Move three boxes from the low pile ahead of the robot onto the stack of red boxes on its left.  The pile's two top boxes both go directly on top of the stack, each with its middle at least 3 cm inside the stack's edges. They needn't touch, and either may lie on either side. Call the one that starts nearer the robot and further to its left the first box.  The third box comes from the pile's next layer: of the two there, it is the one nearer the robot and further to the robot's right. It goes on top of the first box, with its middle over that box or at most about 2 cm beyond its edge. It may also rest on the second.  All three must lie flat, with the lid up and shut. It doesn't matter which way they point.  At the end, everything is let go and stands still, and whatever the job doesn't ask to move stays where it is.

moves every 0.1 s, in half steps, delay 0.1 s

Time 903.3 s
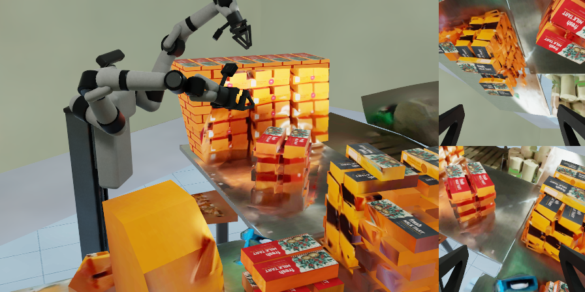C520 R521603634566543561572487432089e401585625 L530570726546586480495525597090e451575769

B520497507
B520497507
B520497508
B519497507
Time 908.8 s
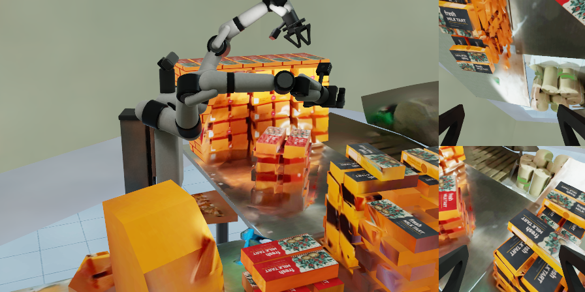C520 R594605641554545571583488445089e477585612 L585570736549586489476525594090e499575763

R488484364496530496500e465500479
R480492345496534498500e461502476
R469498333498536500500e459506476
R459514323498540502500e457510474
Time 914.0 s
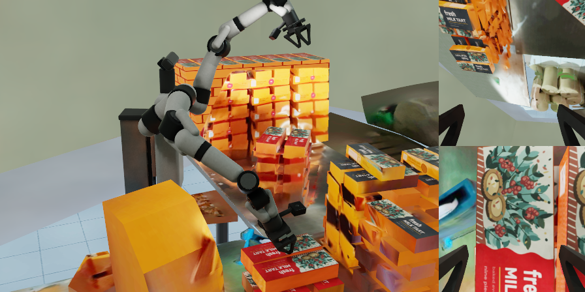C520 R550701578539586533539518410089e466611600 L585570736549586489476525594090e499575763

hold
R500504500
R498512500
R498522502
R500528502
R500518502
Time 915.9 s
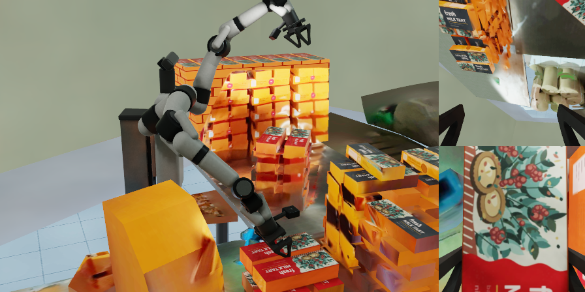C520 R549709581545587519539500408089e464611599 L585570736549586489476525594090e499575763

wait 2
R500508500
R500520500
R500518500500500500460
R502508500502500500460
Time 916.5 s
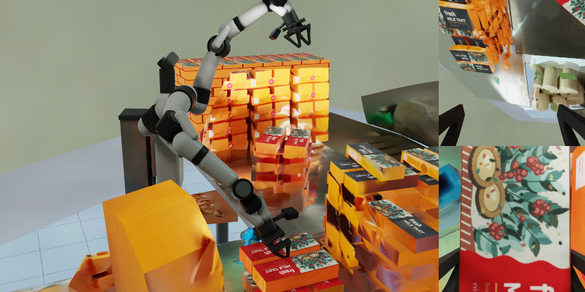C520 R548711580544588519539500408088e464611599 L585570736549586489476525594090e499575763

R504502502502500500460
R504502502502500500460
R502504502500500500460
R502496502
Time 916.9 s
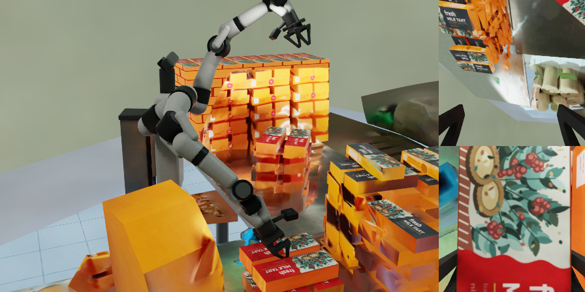C520 R548711580544588519539500408087e463611599 L585570736549586489476525594090e499575763

R504486502
R504458502
R504432498
R508408498
R514394489500502494490
R512426493
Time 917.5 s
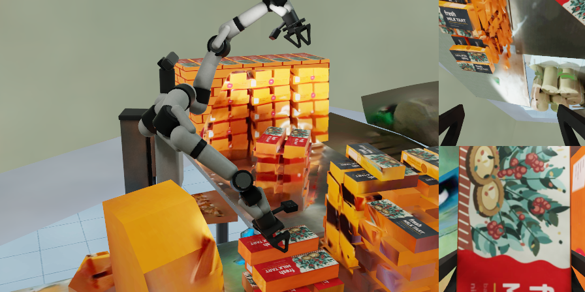C520 R547703581542589519540501408087e461607600 L585570736549586489476525594090e499575763

R510462498
R506486502
R504488504
R504488502
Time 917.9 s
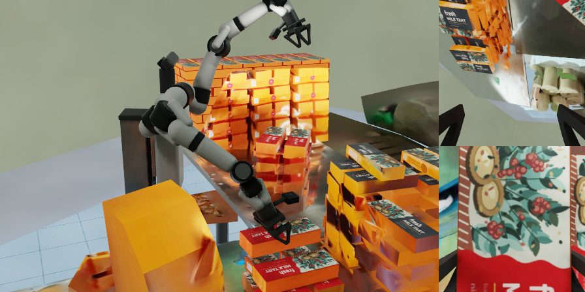C520 R548697581544588519540500408087e459603600 L585570736549586489476525594090e499575763

R504488500
R504490498
R504492498
R502496498
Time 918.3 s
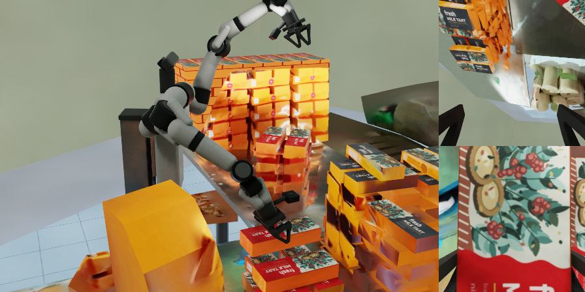C520 R548696581544588519540500408087e459603600 L585570736549586489476525594090e499575764

hold
hold
R503488528500494500490 L481512515498498496500
R506478556500486500490 L459528528494496492500
R509472574500482498490 L446526540487496489500
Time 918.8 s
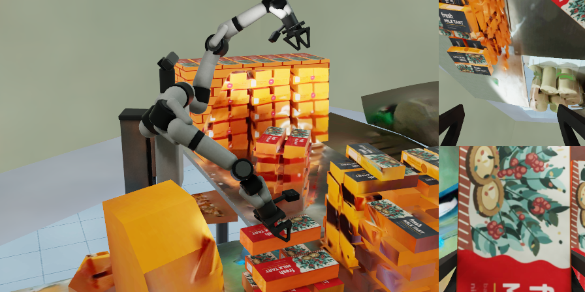C520 R549694586543587522543501410087e459602600 L582577737549587490476524594090e493575772

R507474568498482500490 L446512548483494485500e417518608
R503478562496484502490 L446520542487496487500e428532595
R505476562496484500490 L446524536489496488500
R505476566498484500490 L445522536488496489500
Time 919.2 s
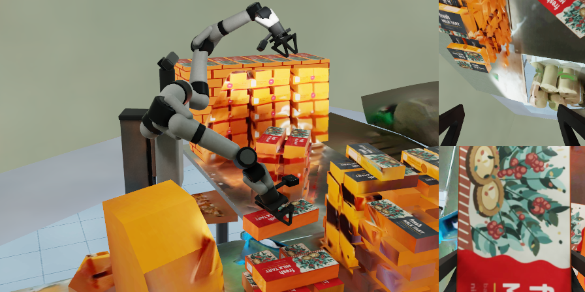C520 R551689599541587527553502415087e457600601 L573581744556582486475533591090e480580790

R505478564498484500490 L448528538488496491500
R507478564496482500490 L448528540490496488500
R507478570498482500490 L448528540490494488500
R507478572498482498490 L448530538488494491500
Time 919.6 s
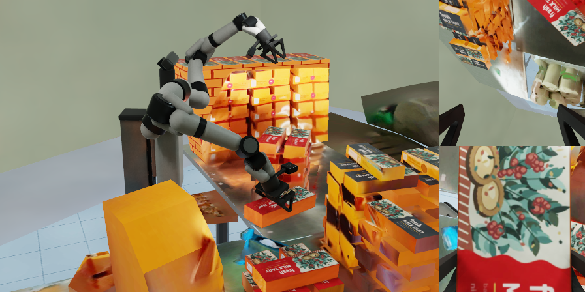C520 R551684611538588530561501421086e457598602 L563588751562576482475541588090e472596804

R509480576498480498490 L452534540488494491500
R507480574498482500490 L452538542490494490500
R509478574500482500490 L452538540490494490500
R511476576500480498490 L452536540490494490500
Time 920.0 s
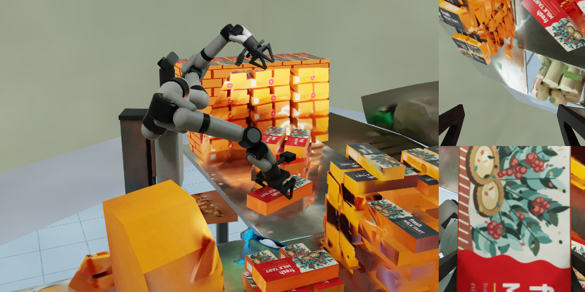C520 R553679627534588535570501429086e458597602 L551595758568570478476549584090e466619810

R511476576498480498490 L452538540490494492500
R509478576498482500490 L450538540490494492500
R509478578500482500490 L450540538490494492500
R509478578500484498490 L447538536488496491500
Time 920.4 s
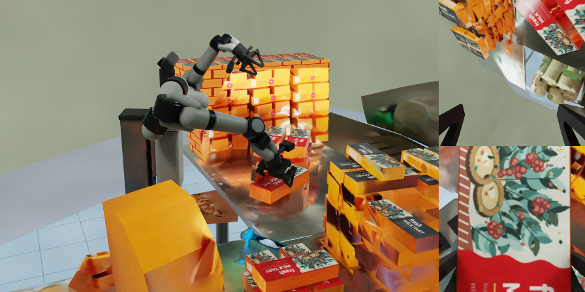C520 R554675639530588537577501436086e462598602 L542602765573565477476555580090e459636810

R507478578500484498490 L447540534488496491500e433572477
R507480578500484498490 L447540536490496492500e423562473
R509480578500486498490 L452544536490496494500
R507482580500486498490 L452542540486494495500
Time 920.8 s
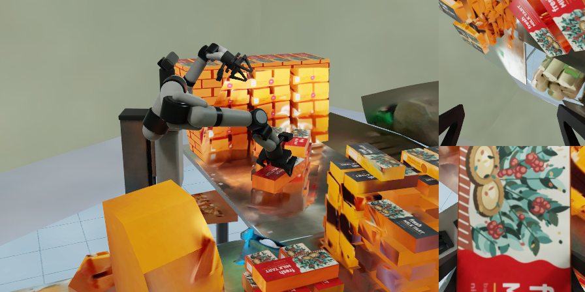C520 R555671654525588541584502445086e468600604 L531611773578558476477562575090e446652804

R507482582500488498490 L447534534488496491500
R507482582500488498490 L447536532490496490500e422542455
R507482582500488496490 L447536534490494490500e418536451
R506484582500488496490 L457534532490496494500
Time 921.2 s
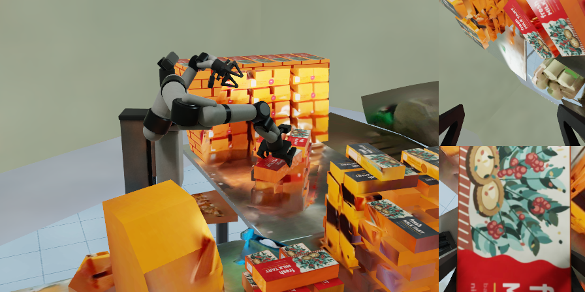C520 R556668669522588542587501451086e476602606 L521618779582551475480568571090e435663796

R506486584500490498490 L465528530490496494500
R506486584500490498490 L473514519492498494500
R505486582500490498490 L479510517494498496500
R507488578500492498490 L486504511
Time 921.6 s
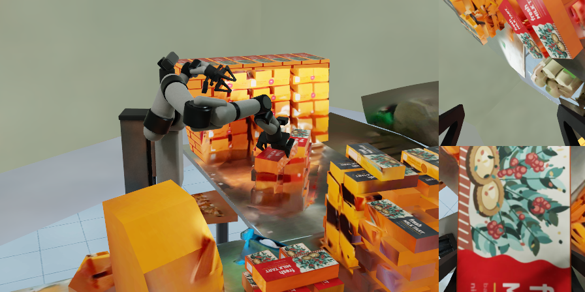C520 R556666684519588544591501458086e485605611 L515623783584548475480571568090e428667790

R507490578500494498490 L488502508
R505492582500494498490 L492500504
R503492582500494498490 L496498504
R503492582500494496490 L498496502
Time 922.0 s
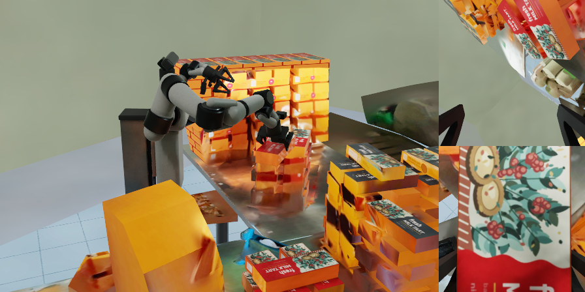C520 R556665699517588544592502461086e495608617 L514624784584547474480571567090e426668789

R503490582500494496490 L498496502
R501492582 L498496502
R501492582500494498490 L498496502
R501492582502494498490 L498496502
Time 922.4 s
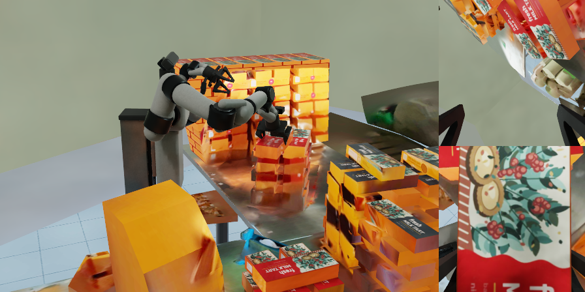C520 R557664711517588545593501463086e502611625 L514624784584547474480572567090e426668789

R501492582500494498490
R499492582
R499492584500494498490
R497492584502494498490
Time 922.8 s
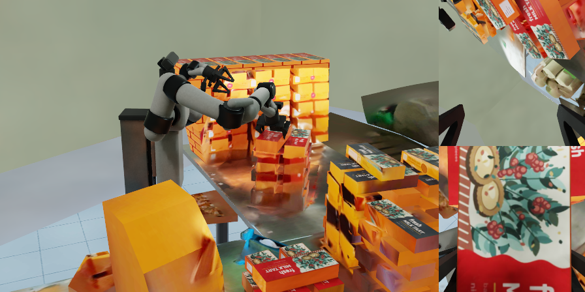C520 R557662728515588545594501466086e510613638 L514623784584547474481572567090e426668789

R499492582500494498490
R497494582
R497492584500494498490
R495494582500492498490e511482572
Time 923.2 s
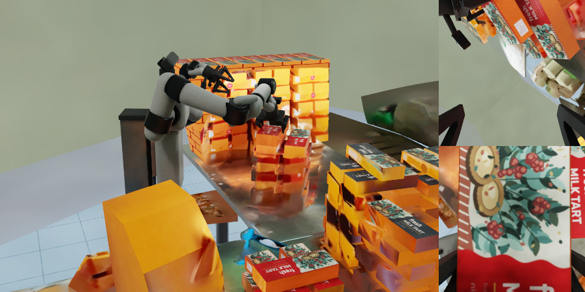C520 R558661741515588546595501468086e514613649 L514623784584547474481572567090e426668789

R495494580500492498490e507480574
R497496578500494496490
R497500576502494496490
R496504550
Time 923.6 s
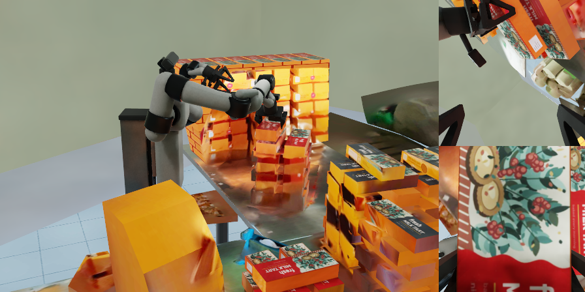C520 R558661756513588545596500471086e516611662 L514623784584547474481572567090e426668789

R495514534
R499524528
R501526528
R497524522
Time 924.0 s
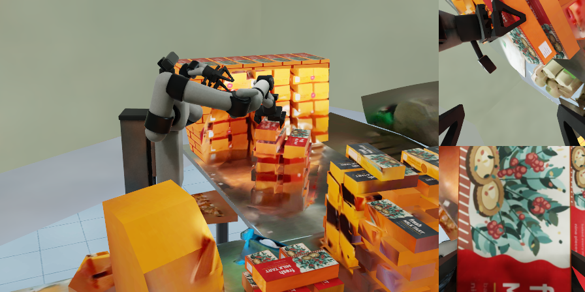C520 R557665760513588546596501472086e516612667 L514623784584547474481572567090e426668789

R499520516
R500518512
R500514512
R500512512
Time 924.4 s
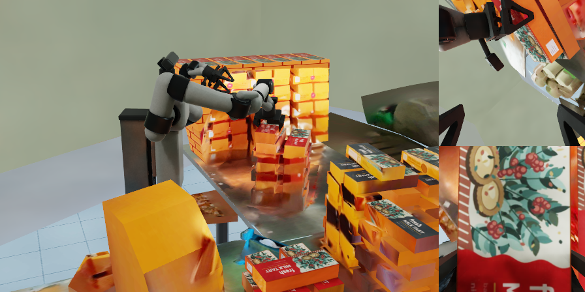C520 R557668762512588546596501472086e516614669 L514623784584547474481572567090e426668789

R501514514
R502514512
R502510510
R500508510
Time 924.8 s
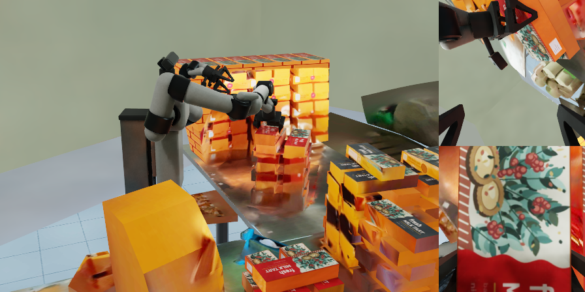C520 R557670762512588546596501472086e516615669 L514623784584547474481572567090e426668789

R498506510
R500506508
R500504508
R500504508
R500504506
R500504506
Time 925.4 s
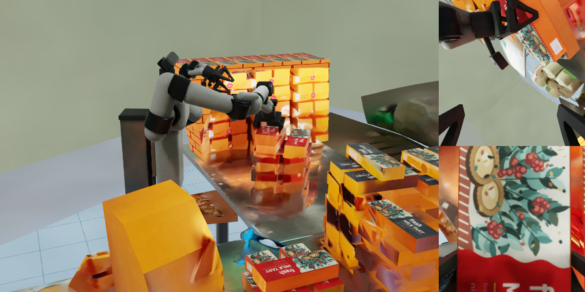C520 R557670763513588546596501472086e516615670 L514623784584547474481572567090e426668789

R500502506
R500500504
hold
hold
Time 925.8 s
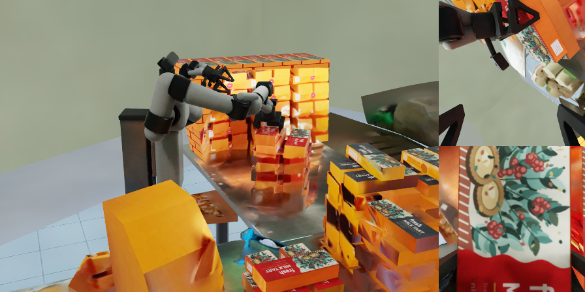C520 R557670764513588546596500472086e516615670 L514623784584547474481572567090e426668789

hold
hold
hold
R500498500500500500514
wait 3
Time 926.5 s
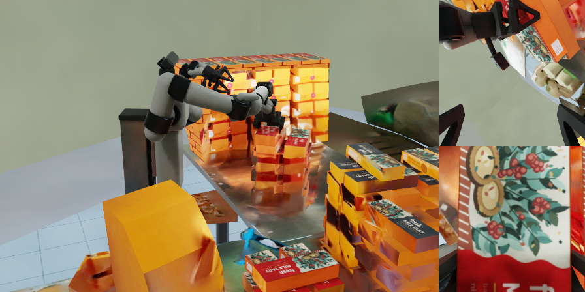C520 R557670764514587547596500472088e516615670 L514623784584547474481572567090e426668789

hold
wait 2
R500466498
R500432498
R502420490
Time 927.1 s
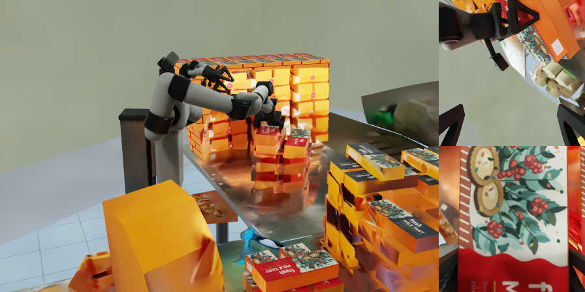C520 R558665763514587546596499472089e516614670 L514623784584547474481572567090e426668789

R497430482
R494466454498502504500
R499490430498504504500
R503504418498506502500
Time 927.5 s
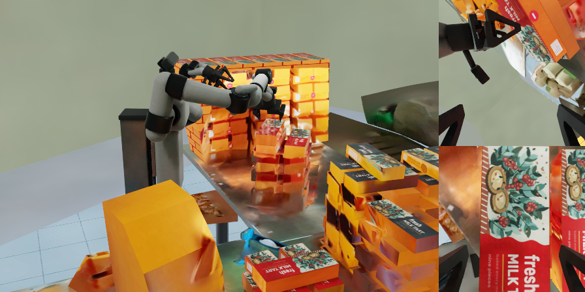C520 R556656759515587547596499473089e515608665 L514623784584547474481572567090e426668789

R505508414498506502500e489486426
R503508416498506504500e485482429
R503502420
R499498424500504502500
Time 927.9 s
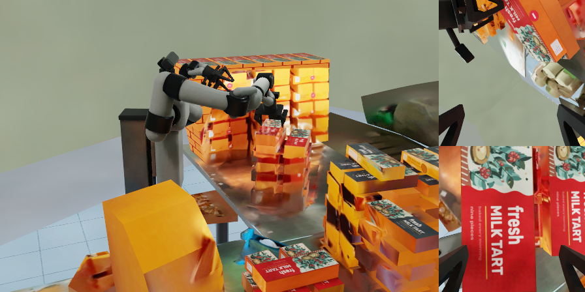C520 R558657743516588545595498469089e513607651 L514623784584547474481572567090e426668789

R497500424500504502500
R499502422500506502500
R499504422500506502500
R497506422
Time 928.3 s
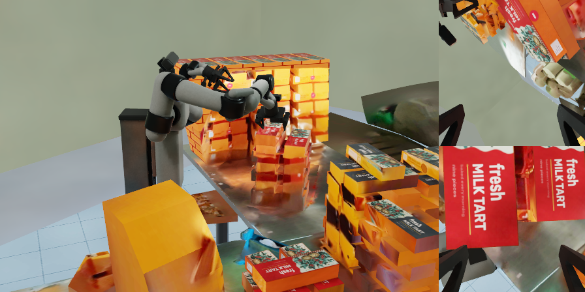C520 R558657728519588544594496466089e509606639 L514623784584547474481572567090e426668789

R495506424502504504500
R499506420
R499506420500504502500
R499506420498506502500
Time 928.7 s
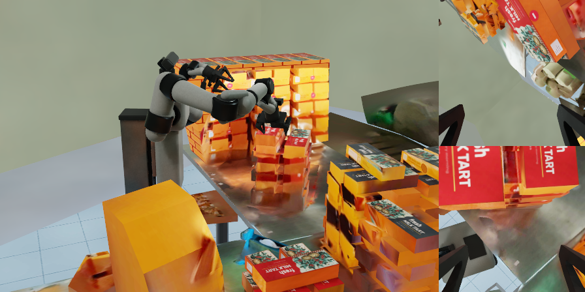C520 R558658714520588544593497464089e502604628 L514623784584547474481572567090e426668789

R497506422
R497506424500504502500
R497506422
R495506422500506502500
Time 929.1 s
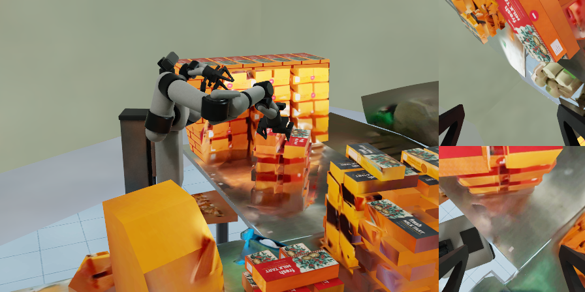C520 R558659699521588543592496462089e494602619 L514623784584547474481572567090e426668789

R495506420500506502500
R495508422500506502500
R497508422500506500500
R495510424500508500500
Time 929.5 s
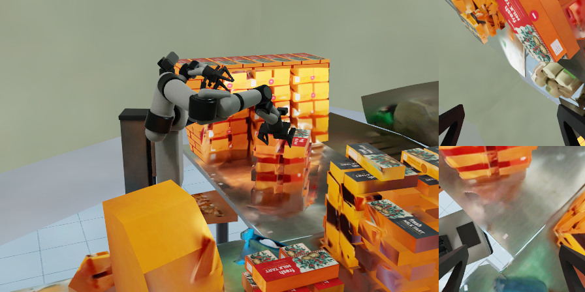C520 R558660685524588542591495458089e484599612 L514623784584547474481572567090e426668789

R493510424500508502500
R493510424500508502500
R495510424498508502500
R493512424498508502500
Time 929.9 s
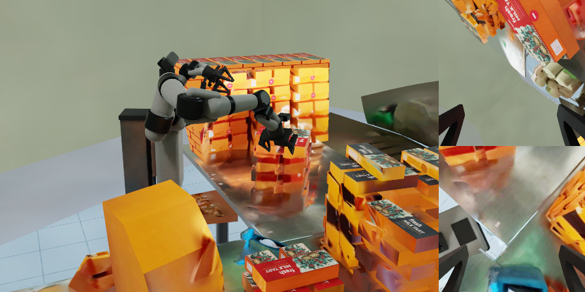C520 R558661672527588540588494454089e476598608 L514623784584547474481572567090e426668789

R493512426500508502500
R495514422500510500500
R495514424500512500500
R495516422500512502500
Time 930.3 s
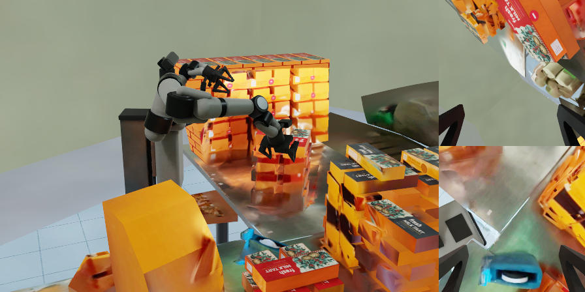C520 R558664657530588538585493448089e468596606 L514623784584547474481572567090e426668789

R495516420500512502500
R495518422498514500500
R493518422498514500500
R495518422498514500500
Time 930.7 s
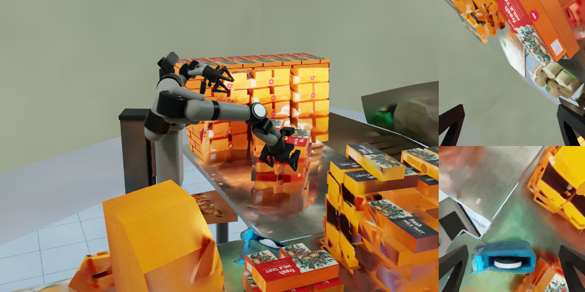C520 R558667643534588534581492442089e463595604 L514623784584547474481572567090e426668789

R497516420498514500500
R495520422500516500500
R493520424500516500500
R493522424500516500500
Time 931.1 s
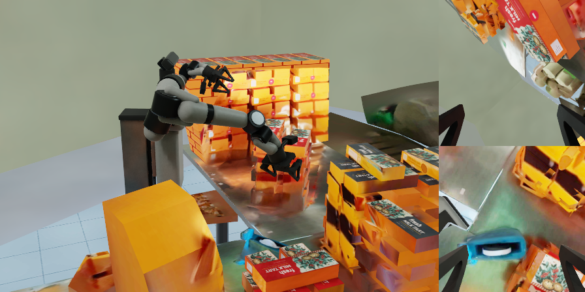C520 R558670628538588530575490434089e459595604 L514623784584547474481572567090e426668789

R495520424498516498500
R497520422498518498500
R495520422498518500500
R495520424500516498500
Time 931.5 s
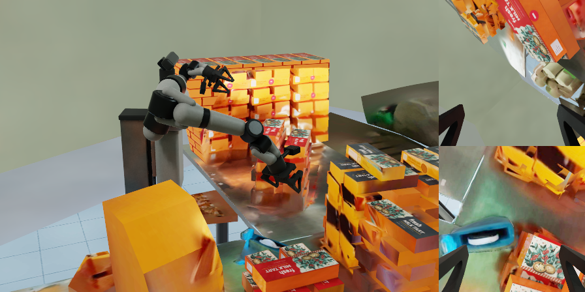C520 R558674616542587525568488428089e458595603 L514623784584547474481572567090e426668789

R495518426500516498500
R495518424500518498500
R495518424500518498500
R495518426500516498500
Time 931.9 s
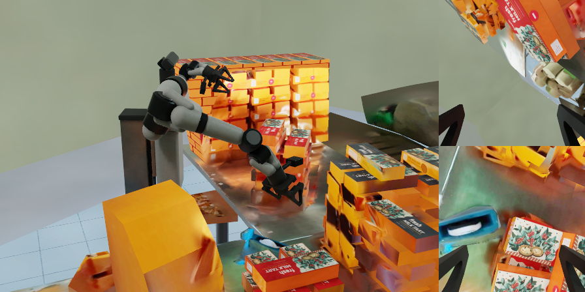C520 R558679600545587519559486421089e458597603 L514623784584547474481572567090e426668789

R497516426498516498500
R499514426498518496500
R501514428500518496500
R499516430500516498500
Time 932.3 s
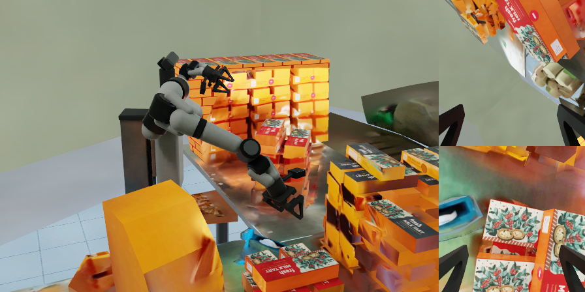C520 R557682586548587512551483416089e459598602 L514623784584547474481572567090e426668789

R499516430500516498500
R502518438502514496500
R501522436502514496500
R500524442502512498500
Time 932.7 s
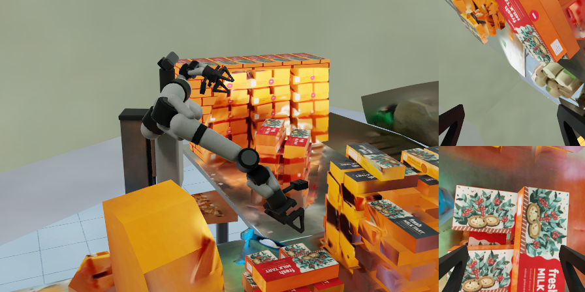C520 R557685572551586505541481411089e461601601 L514623784584547474481572567090e426668789

R500524454502508500500
R503520468502504500500
R503520480
R501518484
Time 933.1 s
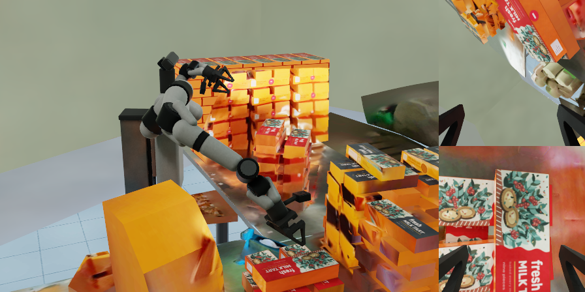C520 R557690561552585501535480409089e465606601 L514623784584547474481572567090e426668789

R500518488
R500512492
R500508494
R500506494
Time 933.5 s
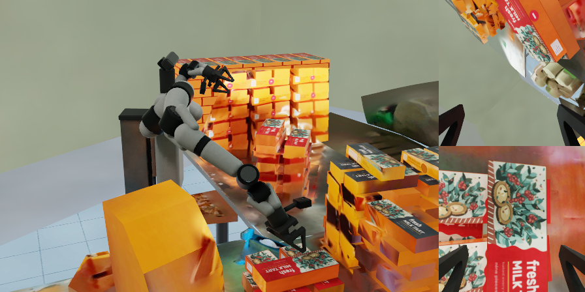C520 R557693559552585502536480409089e466608601 L514623784584547474481572567090e426668789

R500508492
R500508494
R500506498
R500506498
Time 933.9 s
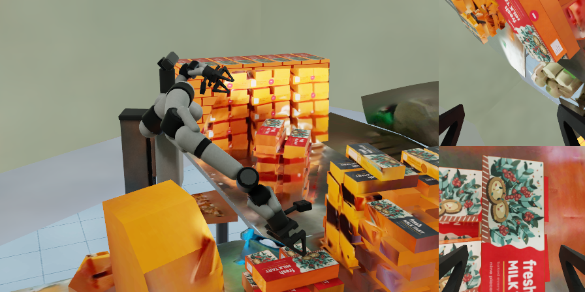C520 R557694557552585502536480409089e467609600 L514623784584547474481572567090e426668789

hold
hold
hold
hold
